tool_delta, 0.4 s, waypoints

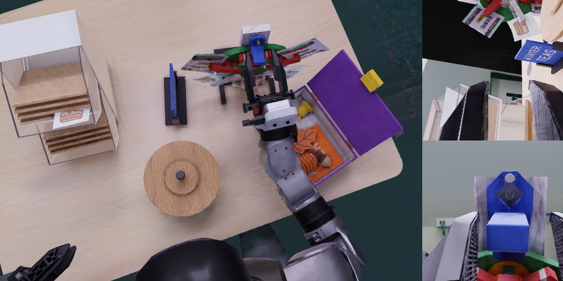R 78 742 283, -20 -39 90, 98 0 21, 33. L -225 801 -19, 70 1 71, 12 98 -13, 19. Camera 968, 0 98 20, 100 0 0

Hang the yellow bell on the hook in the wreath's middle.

R498501462503498497501 L500500500500500500501
